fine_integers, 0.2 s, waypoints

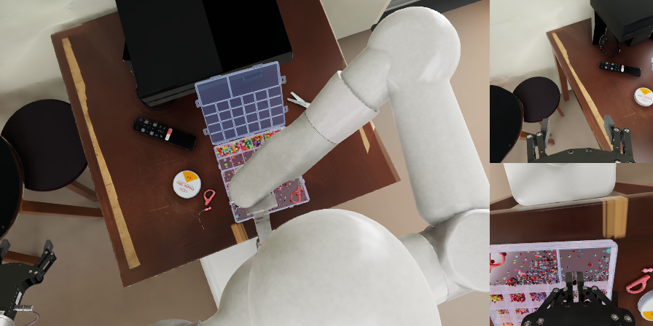R 208 12 36, 0 0 -100, 7 100 0, 5. L 256 433 284, 75 -30 -59, -37 -93 -1, 71. Camera 132 61 1108, 15 -6 -99, -36 -93 0
20830,1167,3579,-1173,-31381,23,499,25611,43330,28378,26106,-5133,13374,7058

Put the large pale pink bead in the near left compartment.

20854,1170,1486,-1175,-31395,15,0,25611,43330,28378,26106,-5133,13374,7060
